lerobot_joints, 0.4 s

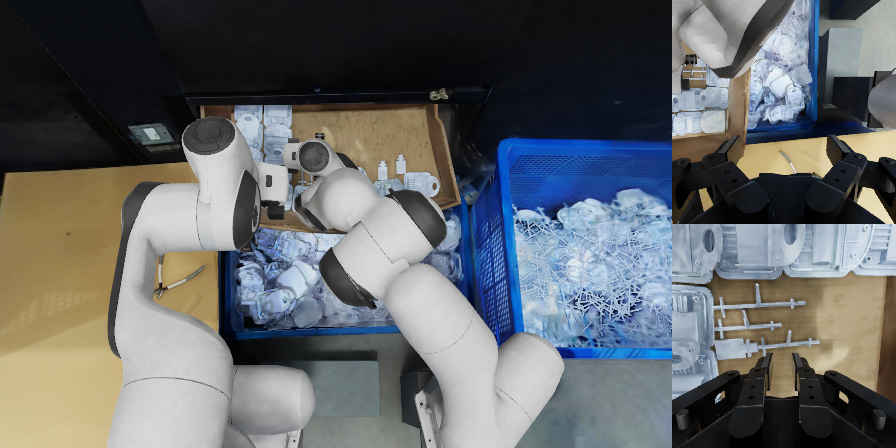R joints 47 55 -21 -100 -5 177 -90, 658 105 415, 48 0 -88, 88 -5 48, 20. L joints 1 -41 0 -153 -1 111 45, 327 220 756, -1 -1 -100, -100 -1 1, 85. Camera 3 51 1622, 35 1 -94, 0 -100 -1
{"right_j1.pos": 46.7, "right_j2.pos": 55.4, "right_j3.pos": -20.8, "right_j4.pos": -100.4, "right_j5.pos": -4.6, "right_j6.pos": 176.7, "right_j7.pos": -89.6, "right_grip.pos": 24, "left_j1.pos": 0.6, "left_j2.pos": -41.3, "left_j3.pos": -0.4, "left_j4.pos": -153.1, "left_j5.pos": -0.8, "left_j6.pos": 111.5, "left_j7.pos": 45.3, "left_grip.pos": 100}

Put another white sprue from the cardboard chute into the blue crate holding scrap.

{"right_j1.pos": 46.6, "right_j2.pos": 56.2, "right_j3.pos": -21.0, "right_j4.pos": -99.0, "right_j5.pos": -4.2, "right_j6.pos": 176.9, "right_j7.pos": -88.4, "right_grip.pos": 24, "left_j1.pos": 0.6, "left_j2.pos": -41.3, "left_j3.pos": -0.4, "left_j4.pos": -153.1, "left_j5.pos": -0.8, "left_j6.pos": 111.5, "left_j7.pos": 45.3, "left_grip.pos": 100}
